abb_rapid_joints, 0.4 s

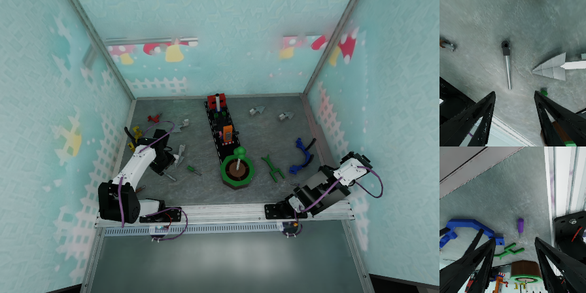R joints -61 78 54 -72 -11 49, 117 -453 90, 11 17 -98, -93 36 -4, 61. L joints -9 76 55 -68 -2 -63, 208 277 88, 1 3 -100, 81 -59 0, 60. Camera -148 6 953, 48 0 -88, -2 -100 -1
T_ROB_R: MoveAbsJ [-60.9,77.6,53.8,-72.1,-10.6,49.1], vmax, fine, tool0;
T_ROB_R: g_MoveTo 60.6;
T_ROB_L: MoveAbsJ [-9.3,76.3,54.9,-67.9,-2.0,-63.5], vmax, fine, tool0;
T_ROB_L: g_MoveTo 59.5;

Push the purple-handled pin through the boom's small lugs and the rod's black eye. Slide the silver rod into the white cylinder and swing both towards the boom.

T_ROB_R: MoveAbsJ [-62.0,78.6,51.9,-73.1,-10.8,48.0], vmax, fine, tool0;
T_ROB_R: g_MoveTo 60.3;
T_ROB_L: MoveAbsJ [-9.7,72.5,51.9,-67.0,-4.6,-65.7], vmax, fine, tool0;
T_ROB_L: g_MoveTo 60.5;
